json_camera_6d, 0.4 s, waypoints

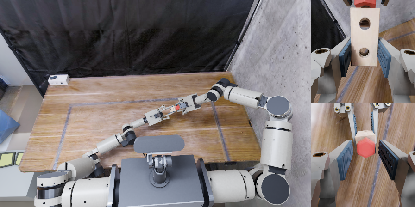R 138 23 1133, -40 19 90, -29 -96 7, 35. L 108 36 1188, 90 -35 26, 37 93 -3, 29. Camera 1130, 0 -57 -82
{"right": {"position": [0.138, 0.023, 1.133], "rotation": [-0.870, 0.226, -0.438, -0.286, -0.955, 0.074], "gripper": 0.035}, "left": {"position": [0.108, 0.036, 1.188], "rotation": [0.225, -0.126, -0.966, 0.374, 0.927, -0.034], "gripper": 0.029}}

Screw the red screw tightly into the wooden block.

{"right": {"position": [0.138, 0.023, 1.133], "rotation": [-0.870, 0.225, -0.439, -0.285, -0.956, 0.074], "gripper": 0.000}, "left": {"position": [0.108, 0.036, 1.188], "rotation": [0.224, -0.126, -0.966, 0.375, 0.927, -0.034], "gripper": 0.000}}
